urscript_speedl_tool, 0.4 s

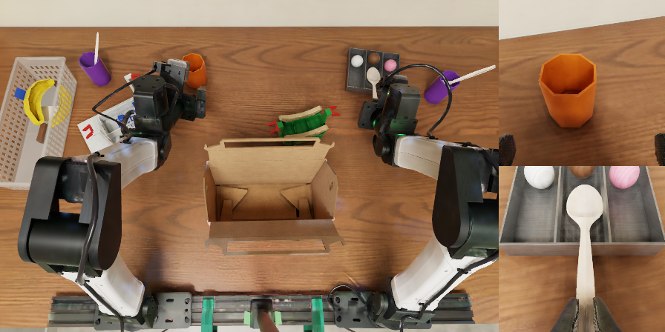R 329 744 425, 13 64 76, 99 -1 -15, 10. L -147 684 440, 21 46 86, 97 -1 -24, 87. Camera 788, 1 94 33, 100 -1 0

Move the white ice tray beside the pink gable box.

speedl(in_tool([0.000, 0.000, 0.000, 0.00, 0.00, 0.00]), a=5) # right
rq_move(255) # right
speedl(in_tool([-0.038, -0.012, -0.125, 0.33, -0.13, -0.22]), a=5) # left
rq_move(13) # left
